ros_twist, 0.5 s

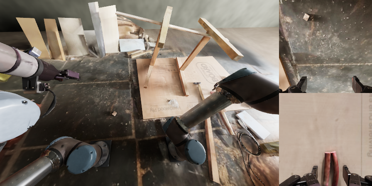R 495 -880 42, -1 1 -100, -100 -5 1, 52. L 372 365 435, 46 -1 -89, -1 100 -1, 88. Camera 71 16 771, 51 -5 -86, -5 -100 3

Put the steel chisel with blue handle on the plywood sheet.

right_twist: {linear: {x: -0.031, y: -0.008, z: 0.151}, angular: {x: 0.00, y: 0.00, z: -0.12}}
right_gripper: {position: 0.052}
left_twist: {linear: {x: 0.000, y: 0.000, z: 0.000}, angular: {x: 0.00, y: 0.00, z: 0.00}}
left_gripper: {position: 0.088}
